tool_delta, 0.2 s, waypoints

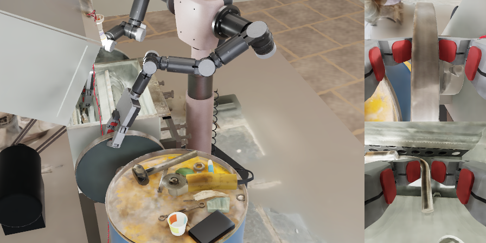R -545 1488 2073, -22 98 -4, -26 -2 96, 12. L -327 1306 1536, -47 87 -11, -24 -1 97, 11. Base. Head -10 60. Camera 1378, 0 61 79, 100 0 0

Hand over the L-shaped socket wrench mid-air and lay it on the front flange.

R500500500500500500499 L500500500500500500499 B500500500 E500500
